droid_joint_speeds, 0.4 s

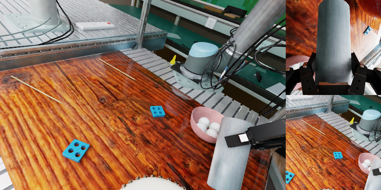R joints 46 -75 94 -94 -129 -7, 430 290 118, 32 -58 -75, 74 -33 58, 64. Camera 753 242 364, -66 -45 -60, -67 71 21

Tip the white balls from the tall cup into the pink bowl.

[0.10, 0.35, -0.34, 0.54, -0.20, -0.80, 0.39]
